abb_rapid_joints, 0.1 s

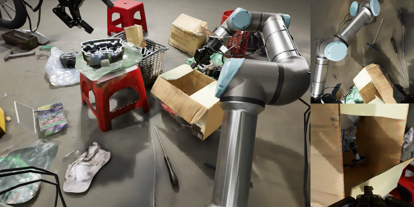R joints 80 -39 35 -62 -54 -54, 766 -151 233, -21 63 -75, -52 58 63, 0. L joints 78 -99 77 -80 -134 -17, 415 166 571, 0 -71 -71, 0 71 -71, 88. Camera -123 -3 759, 75 4 -66, 5 -100 1
T_ROB_R: MoveAbsJ [79.9,-39.3,34.5,-62.2,-54.4,-54.0], vmax, fine, tool0;
T_ROB_R: g_MoveTo 0.1;
T_ROB_L: MoveAbsJ [78.0,-98.8,76.6,-79.7,-133.7,-16.9], vmax, fine, tool0;
T_ROB_L: g_MoveTo 87.6;

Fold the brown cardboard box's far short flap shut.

T_ROB_R: MoveAbsJ [80.3,-41.0,38.2,-65.4,-55.6,-53.5], vmax, fine, tool0;
T_ROB_R: g_MoveTo 0.3;
T_ROB_L: g_MoveTo 87.3;
